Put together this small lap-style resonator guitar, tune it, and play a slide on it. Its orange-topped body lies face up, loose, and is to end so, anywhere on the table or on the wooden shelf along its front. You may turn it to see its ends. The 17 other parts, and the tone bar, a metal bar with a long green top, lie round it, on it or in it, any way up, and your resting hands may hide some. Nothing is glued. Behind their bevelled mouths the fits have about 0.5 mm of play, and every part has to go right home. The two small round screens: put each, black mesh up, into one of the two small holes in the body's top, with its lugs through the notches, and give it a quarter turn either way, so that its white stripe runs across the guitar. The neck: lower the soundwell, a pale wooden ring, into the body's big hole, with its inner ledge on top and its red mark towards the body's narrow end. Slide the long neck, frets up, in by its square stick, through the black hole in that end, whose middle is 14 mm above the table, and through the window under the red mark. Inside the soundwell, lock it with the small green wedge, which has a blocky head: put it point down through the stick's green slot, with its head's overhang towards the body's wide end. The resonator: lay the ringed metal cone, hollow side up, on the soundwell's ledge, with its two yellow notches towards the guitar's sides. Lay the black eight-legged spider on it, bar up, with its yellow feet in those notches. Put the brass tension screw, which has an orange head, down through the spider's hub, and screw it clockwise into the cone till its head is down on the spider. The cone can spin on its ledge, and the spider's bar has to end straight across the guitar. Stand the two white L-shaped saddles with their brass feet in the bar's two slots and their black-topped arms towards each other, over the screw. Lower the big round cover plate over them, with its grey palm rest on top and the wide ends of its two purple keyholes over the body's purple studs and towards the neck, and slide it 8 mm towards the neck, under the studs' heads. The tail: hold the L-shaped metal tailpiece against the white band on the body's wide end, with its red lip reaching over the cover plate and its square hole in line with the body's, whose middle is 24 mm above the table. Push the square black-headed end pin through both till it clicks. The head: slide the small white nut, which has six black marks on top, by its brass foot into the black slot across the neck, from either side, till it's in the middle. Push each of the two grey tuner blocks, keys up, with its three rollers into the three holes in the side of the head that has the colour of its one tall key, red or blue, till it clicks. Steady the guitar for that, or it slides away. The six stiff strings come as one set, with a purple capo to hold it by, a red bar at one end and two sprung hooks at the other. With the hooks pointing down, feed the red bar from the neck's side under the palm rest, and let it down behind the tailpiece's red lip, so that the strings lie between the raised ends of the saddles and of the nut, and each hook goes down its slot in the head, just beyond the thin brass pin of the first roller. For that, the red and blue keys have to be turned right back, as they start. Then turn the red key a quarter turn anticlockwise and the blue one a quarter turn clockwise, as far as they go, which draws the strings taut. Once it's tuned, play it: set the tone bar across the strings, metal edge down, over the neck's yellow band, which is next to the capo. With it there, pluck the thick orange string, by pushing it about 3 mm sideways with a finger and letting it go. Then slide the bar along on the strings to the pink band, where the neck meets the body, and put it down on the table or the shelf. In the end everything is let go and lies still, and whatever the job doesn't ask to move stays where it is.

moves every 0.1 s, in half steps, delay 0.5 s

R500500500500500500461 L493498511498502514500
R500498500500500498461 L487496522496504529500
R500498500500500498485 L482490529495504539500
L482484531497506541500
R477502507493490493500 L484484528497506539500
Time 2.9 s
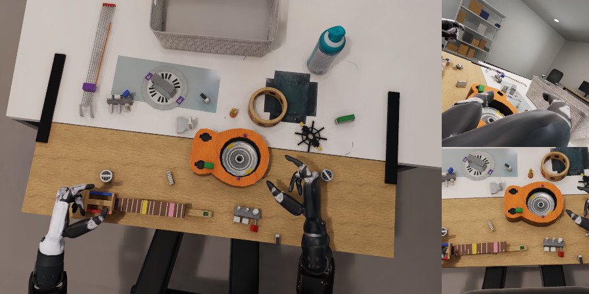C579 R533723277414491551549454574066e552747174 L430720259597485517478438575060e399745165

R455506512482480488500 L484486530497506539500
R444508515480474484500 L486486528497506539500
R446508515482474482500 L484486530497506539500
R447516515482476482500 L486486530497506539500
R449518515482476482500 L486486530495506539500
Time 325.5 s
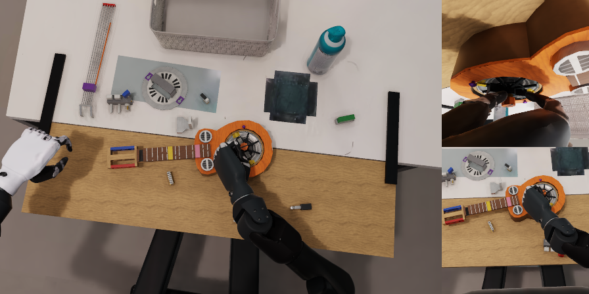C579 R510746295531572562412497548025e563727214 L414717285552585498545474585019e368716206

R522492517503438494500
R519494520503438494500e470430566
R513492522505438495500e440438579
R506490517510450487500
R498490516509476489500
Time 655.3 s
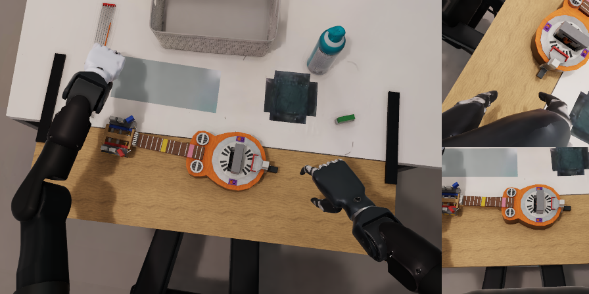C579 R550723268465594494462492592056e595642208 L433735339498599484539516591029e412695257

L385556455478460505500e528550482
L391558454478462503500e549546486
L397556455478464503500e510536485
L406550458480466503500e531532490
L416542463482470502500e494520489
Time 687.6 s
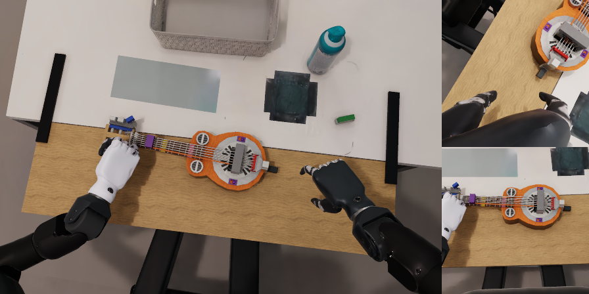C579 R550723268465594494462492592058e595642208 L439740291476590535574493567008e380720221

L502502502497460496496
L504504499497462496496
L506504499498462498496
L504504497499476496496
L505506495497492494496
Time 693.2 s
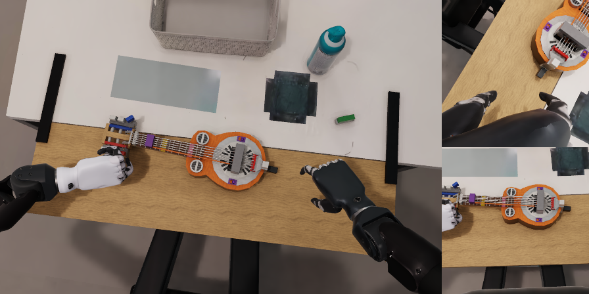C579 R550723268465594494462492592058e595642208 L438737286511586549595505470026e366696223

L499502504500514500500
L499504508500530500500
L500504514498534500500
L502504516498534500500e533472554
L504506518500520500500e526470543
L503508520503506504500
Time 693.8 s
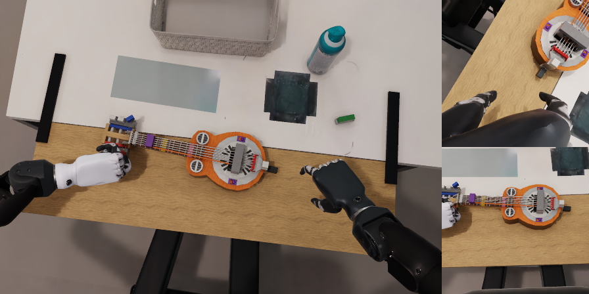C579 R550723268465594494462492592058e595642208 L437737288511586550594507468026e367693226

L504506514
L505506507
L503506506e508484513
L503504504e506482511
hold
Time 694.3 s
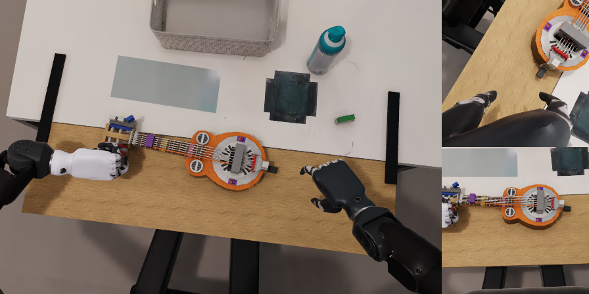C579 R550723268465594494462492592058e595642208 L437739289522586545584507446026e372690234

L499498504
hold
hold
hold
L500500500500500500471
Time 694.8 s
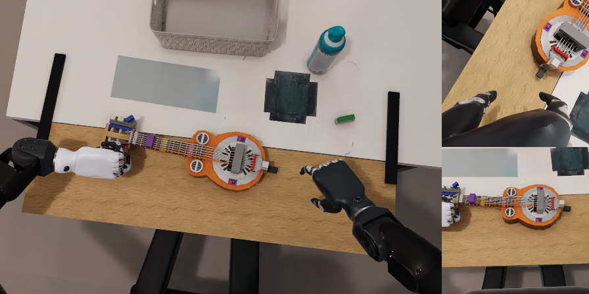C579 R550723268465594494462492592058e595642208 L438741290522587545583507445026e374688236

L500500500500500500471
L500500500500500500484
L500500500500500500484
L500500500500500500484
L500500500500484500490
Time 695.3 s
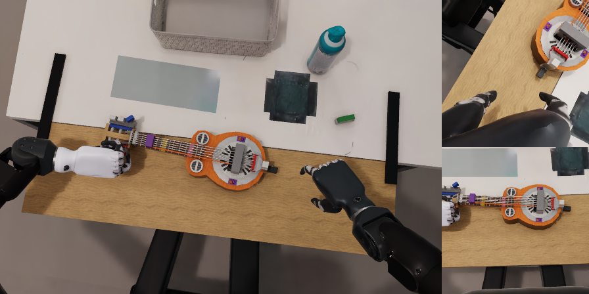C579 R550723268465594494462492592058e595642208 L438740290523586545584507445023e374688237

L500498500500470500490
L497500494500464500490
L499502492500464500490e475488475
L497502492500464500490e479486479
L499500494500466502490
L499500494500466502490
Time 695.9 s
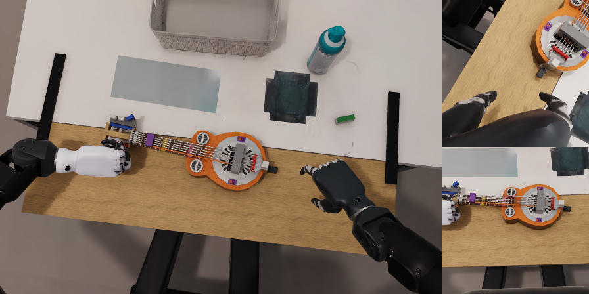C579 R550723268465594494462492592058e595642208 L438740291519587546587507452020e373688236

L501500492500464500490
L501500492500464500490
L501500494500464500490
L501500496500464500490
L504500497500464500490
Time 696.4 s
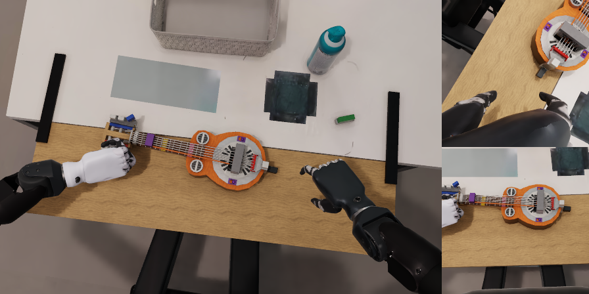C579 R550723268465594494462492592058e595642208 L439740291503587550598506482020e368687230

L504500497500464500490
L504500497502464498490
L504500497502464500490e522556497
L500500500500500500490
L500500500500500500490
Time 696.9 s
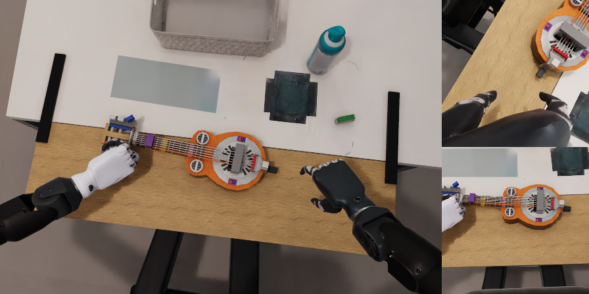C579 R550723268465594494462492592058e595642208 L439740291487587548599507515020e367691228

L494500501500494502490
L502498500502494500490
hold
Le501488506
Le501488506
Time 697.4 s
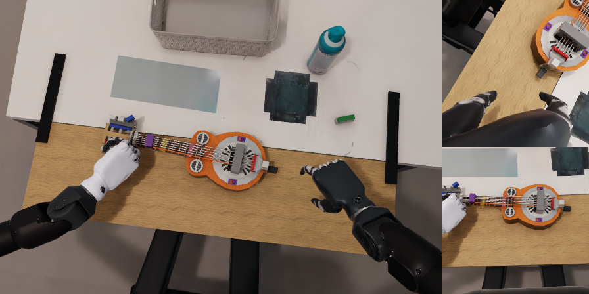C579 R550723268465594494462492592058e595642208 L438740291476586545593507535019e370698228

hold
hold
hold
L498500500500486500490
L498500498498472500490
